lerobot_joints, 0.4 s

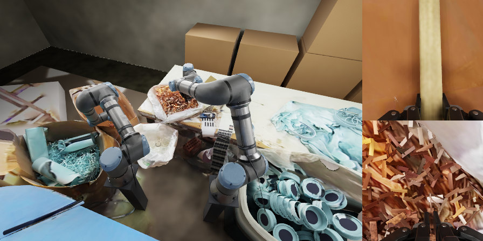R joints -56 -128 -77 -64 90 52, 668 -10 59, 0 0 -100, -31 -95 0, 10. L joints -45 -160 -81 -15 85 19, 638 723 -271, 22 10 -97, 42 -91 0, 30. Camera -351 -112 952, 66 10 -74, 15 -99 0
{"right_j1.pos": -55.8, "right_j2.pos": -128.2, "right_j3.pos": -77.2, "right_j4.pos": -64.4, "right_j5.pos": 90.1, "right_j6.pos": 52.1, "right_grip.pos": 11, "left_j1.pos": -45.0, "left_j2.pos": -159.9, "left_j3.pos": -81.4, "left_j4.pos": -15.4, "left_j5.pos": 85.4, "left_j6.pos": 19.2, "left_grip.pos": 35}

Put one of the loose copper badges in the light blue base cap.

{"right_j1.pos": -56.1, "right_j2.pos": -126.3, "right_j3.pos": -76.8, "right_j4.pos": -66.9, "right_j5.pos": 90.1, "right_j6.pos": 51.8, "right_grip.pos": 0, "left_j1.pos": -45.0, "left_j2.pos": -159.9, "left_j3.pos": -81.4, "left_j4.pos": -15.4, "left_j5.pos": 85.4, "left_j6.pos": 19.2, "left_grip.pos": 71}
